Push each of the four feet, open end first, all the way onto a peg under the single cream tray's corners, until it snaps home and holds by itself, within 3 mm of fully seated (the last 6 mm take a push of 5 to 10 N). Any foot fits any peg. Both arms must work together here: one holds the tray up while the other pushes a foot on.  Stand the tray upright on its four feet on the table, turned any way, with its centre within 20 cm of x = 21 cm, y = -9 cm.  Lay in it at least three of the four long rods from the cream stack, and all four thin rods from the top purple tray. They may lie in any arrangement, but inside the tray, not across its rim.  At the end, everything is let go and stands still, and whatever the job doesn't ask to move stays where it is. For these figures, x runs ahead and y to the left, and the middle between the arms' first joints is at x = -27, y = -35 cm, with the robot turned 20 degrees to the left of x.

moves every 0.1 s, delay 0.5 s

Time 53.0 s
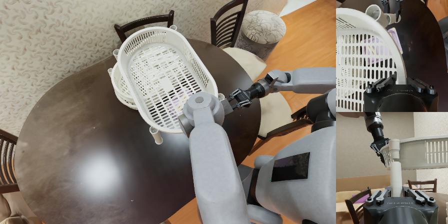C564 R557691345412494453452505588026e703661358 L527682321504596528545524414012e526578215

hold
R499495499503499499490
R497489499505499499490
R496488498504499499490
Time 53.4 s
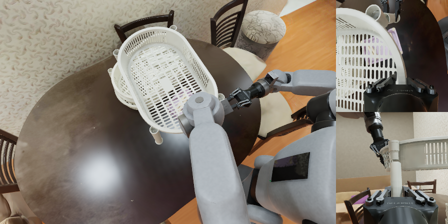C564 R557690345412493453453505588026e704665355 L527683321504596528545524414012e526578215

R497493498502499498490
R496497497501500500490
R494498496499500502490
R493500494497500504490
R492501496497500505490
R492502496495500509490
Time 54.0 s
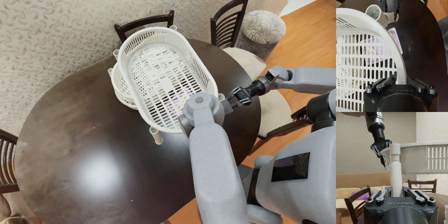C564 R556687345413498452451502587026e704664356 L527683321504596528545524414012e526578215

R492502496493500513490
R492503496491500515490
R492501497490500516490
R493499498491500514490e482551476
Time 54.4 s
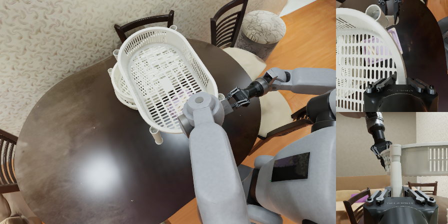C564 R553687343413492452452502587026e702668358 L527682321504596528545524414012e526578215

R494496498492500512490e483551466
R496490500495501507490
R497487501498501503490
R499486501e500507487
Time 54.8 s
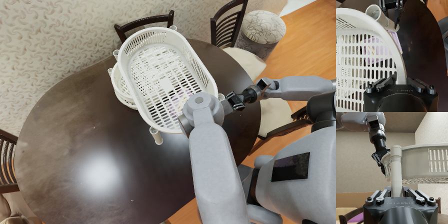C564 R550686341417468454451501587026e696679358 L527683321504596528545524414012e526578215

R499486501e500508484
R500488501
R500491500
R501499500
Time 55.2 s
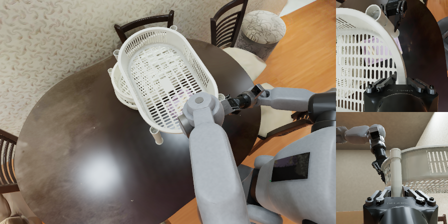C564 R549684340421456457451502587026e691692350 L527683321504596528545524414012e526578215

R501503500e497509488
R501502500e498509488
hold
hold
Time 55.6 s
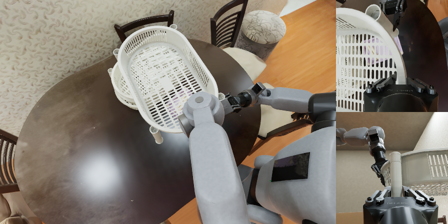C564 R548681341421457457451503587026e691694347 L527682322504596529545524414012e526578215

hold
hold
R500500502500500500516
R500500501500500500516
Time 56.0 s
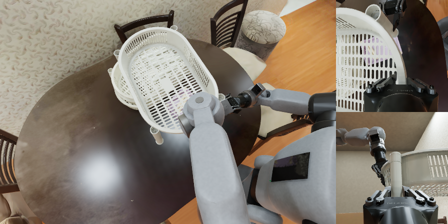C564 R549682340421456457451502587026e691696344 L527683321504596528545524414012e526578215

R508504505500500500515
R515509508500500500506
R518517514503499494500e509491496
R518521517506496489500e511484506
R507518516509495486500 L499501491e496505489
R496515512511493483500 L497503481500500501490e496505480
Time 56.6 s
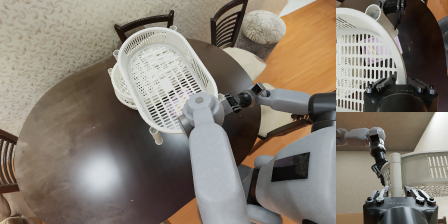C564 R550682341422455456450502587040e691695344 L527683321504596528545524414012e526578215

R494513508512492482500 L494508463499500502490
R495514507512492483500 L493511451498500503490
R495517508512492483500 L492513443
R495518510513492483500 L493513442498501502490e505516445
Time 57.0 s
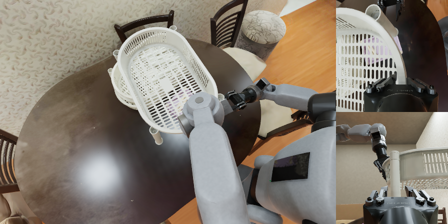C564 R556689347419469450447502585042e694689348 L526683320503596529545524414012e526579212

R496521511514492483500 L492517442498501502490e504521446
R497523511514492484500 L492519444498500502490
R498523511513493484500 L490526447498500502490
R498524512513493483500 L488531452
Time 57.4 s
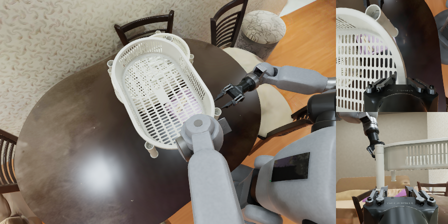C564 R553695350421499438438504578042e693679363 L522686303500596528545525414012e527582197

R498525512514492484500 L486538457499501500490e502535462
R498526512514492484500 L484541462e500537468
R499530512514493484500 L485546467500502499490
R500534513514494484500 L483547471
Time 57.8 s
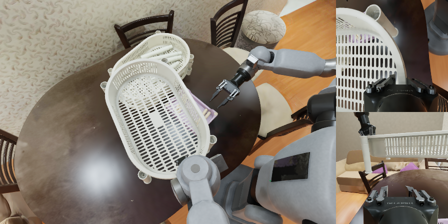C564 R551704355432530433431505572042e686667379 L515693280495596526544525414012e530590177

R501538513515494483506 L483549475
R502541514515494483506 L483551478
R504545513515494484505 L487553485e485525503
R506548514515495484500 L490554491e481525509
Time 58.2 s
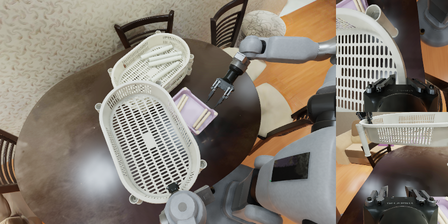C564 R551715360449557436425508566042e674654392 L507710264494596526541526413012e530602164

R507539510512496487500 L493554499
R506530507509497490500 L494553503
R505517503504499495500 L496544502
R503507501 L497535501e485519513
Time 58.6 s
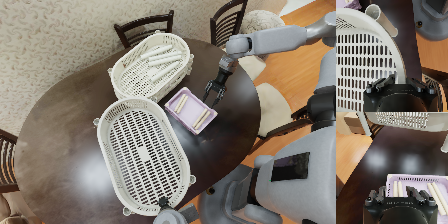C564 R550731366469579447422511562047e656638402 L500731255494597525541525412012e527611162

R502503501 L498525502e490517508
R502502500 L500518502
R502502500 L500508503
R502502500 L501502502
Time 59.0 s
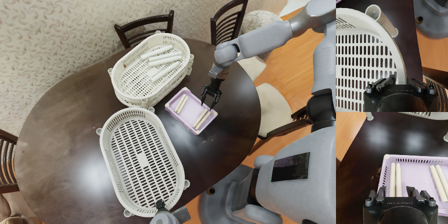C564 R551742369482589457421513560048e641628405 L497752255495597526542525413012e519619168

R502502500 L501500502
R501502500 L501500502
R501501500 L502500502
L502500502
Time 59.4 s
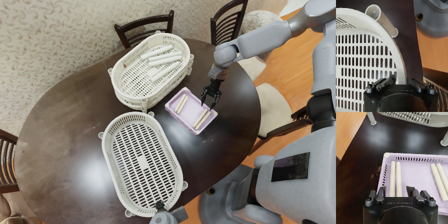C564 R552743369482589457422513561048e640628405 L496760255495597525542525413012e516624171

L502500502
L502500502
L502500502
L502500501
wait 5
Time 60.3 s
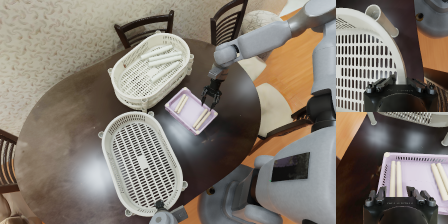C564 R552743369482589457422513561048e640628405 L497760255495597526541525413012e516624171

R499507497 L500500500500500500526
R497513493501500501500 L500500500500500500526
R495522488502500501500 L500500499499500499520
R493527483501500502500 L500500499499500499506
R495528483
R497527485
R496522489
R497518491
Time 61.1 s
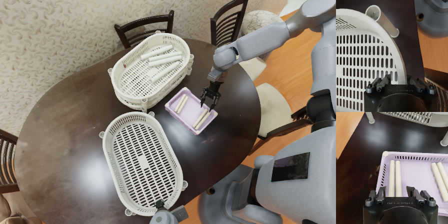C564 R550748368480589459422511562048e636628406 L497760255495597525541525412035e516624172

R498510496500500500460
R500503499500500500460
R499500500500500500463
R499500500500500500468
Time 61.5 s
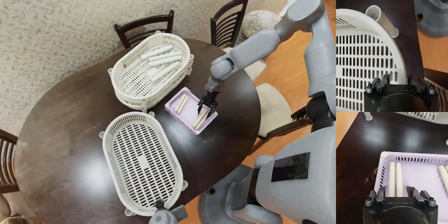C564 R548759362480589459422510562048e627629406 L496759256496597525541525412036e515624172

R499500500500500500467
R500500500500500500467
R500500500
R499490500 L501492497500500500507
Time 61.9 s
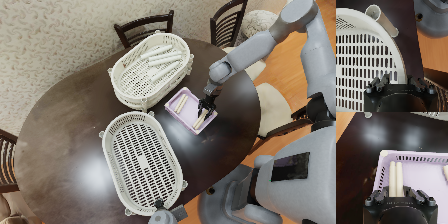C564 R548761361480589459422510562033e624630407 L496759255496597525541525412036e515624172

R499480500 L501483495500500500507
R493463496 L502469492501500500505
R490453492500501501490 L504459490
R474452477500504502490 L504454491
R463457463500506501490 L505453492
R458467454500505501490 L504463495e523506475
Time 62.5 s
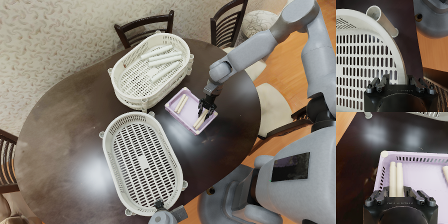C564 R547757361480589459422511562033e626629406 L496756254495597525541524412041e518622169

R456475452500506502490 L503474498e516509482
R457486450500507501490e443482487 L503488500
R456491448500507500490e436480481 L501496502
R456493451501507500490
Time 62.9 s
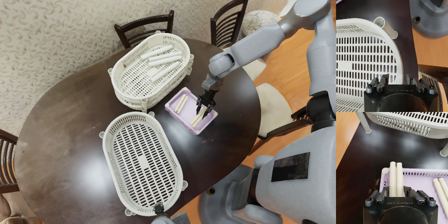C564 R539740353478589461427511567033e625624405 L497738250496597525542524412043e527619159

R455493452501508500490
R455494451501509500490e440487466
R454494450500508501490e439482458
R455507454501508501490
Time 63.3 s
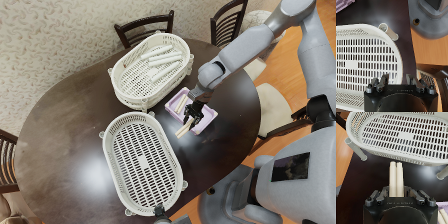C564 R520732333472589463436511576033e606618401 L498731249496597525541525412043e532620154

R455520457501508501490
R466540463500506500490
R472552471500506500490e459535466
R482553482500505499490e470536474
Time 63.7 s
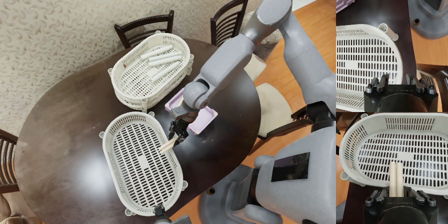C564 R501730313468589468447512584033e582616389 L498731249496597525541525412043e532620154

R488548489
R493536497
R498527499
R499513501500501501514e501517503
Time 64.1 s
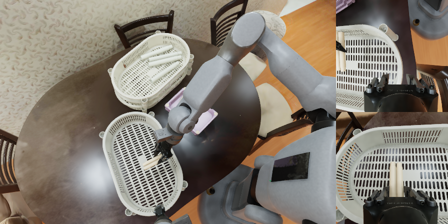C564 R486744298464589472456511589033e563622375 L498731249496597526541525412043e532621153

R500504501500501500513e504513507
R501499499500500500511
R499499499
hold
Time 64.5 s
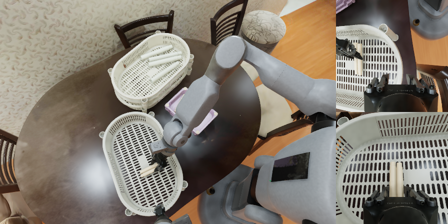C564 R483759294464589473458511590033e556633369 L498731249496597526541525412043e532621153

hold
hold
R502490502
R504480504
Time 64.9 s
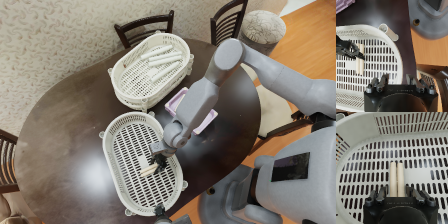C564 R483760295464589473458510590045e557636370 L498731249496597526541525412043e532621153

R508465515500499501500
R513456525501497501500
R518453539502494502500
R521455546502492502500
R525468556503491502500e544459525
R526479560503489503500e544463521
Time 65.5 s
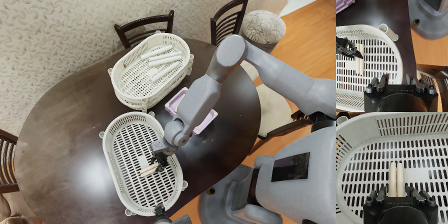C564 R485753297464589473458510590045e561631374 L498731249496597526541525412043e532621153

R529493565504488503500
R528501566504487504500
R529506565504487503500
R528506566504487503500
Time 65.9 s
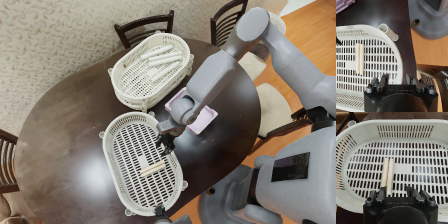C564 R493736315464589471447506584045e575618385 L498731249496597526541525412043e532621153

R526505566504488504500
R525506567504489504500
R526509566504490503500
R526510567504491503500
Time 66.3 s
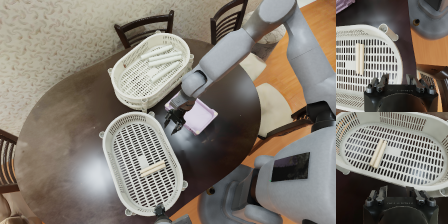C564 R505735340466589468430498571045e592610393 L498731249496597526541525412043e532621153

R525511562503493502505
R523511559502495502505
R516509543501497501500
R512508531501499500500
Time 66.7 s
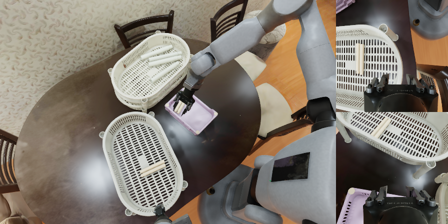C564 R516738366468589467417490555045e606610399 L498731249496597526541525412043e532621153

R506504514
R503502507e505504502
hold
hold
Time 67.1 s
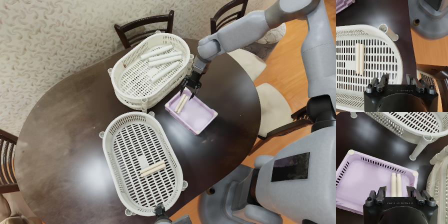C564 R526742388468589466413487547049e613613401 L498731249496597526541525412043e532621153

hold
hold
hold
R496510496
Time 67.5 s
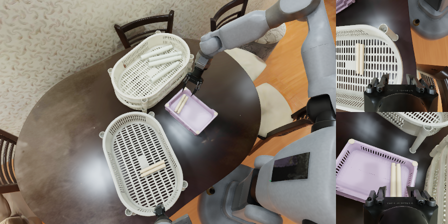C564 R527743391468589466412486546049e614615402 L498731249496597526541525412043e532621153

R492520493499500498500
R489531488499500497500
R486536487499500498500
R489533486
R492527489
R495514494500500500460
